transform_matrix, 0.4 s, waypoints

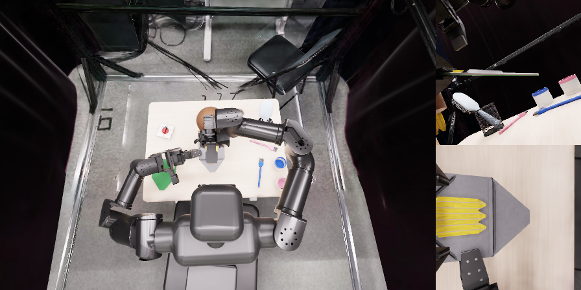R 394 6 224, 1 0 -100, -1 100 0, 67. L 382 69 160, 16 -98 8, 47 0 -88, 2. Camera 25 1 1270, 33 -2 -94, -4 -100 1
right matrix: -1.000 -0.011 0.008 0.394 -0.011 1.000 -0.003 0.006 -0.008 -0.004 -1.000 0.224; gripper: 0.067
left matrix: -0.866 0.473 0.164 0.382 -0.184 0.004 -0.983 0.069 -0.465 -0.881 0.084 0.160; gripper: 0.002

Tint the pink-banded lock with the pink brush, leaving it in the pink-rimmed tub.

right matrix: -1.000 -0.008 0.012 0.394 -0.008 1.000 0.005 0.004 -0.012 0.004 -1.000 0.230; gripper: 0.064
left matrix: -0.866 0.473 0.164 0.382 -0.184 0.004 -0.983 0.069 -0.465 -0.881 0.084 0.159; gripper: 0.000
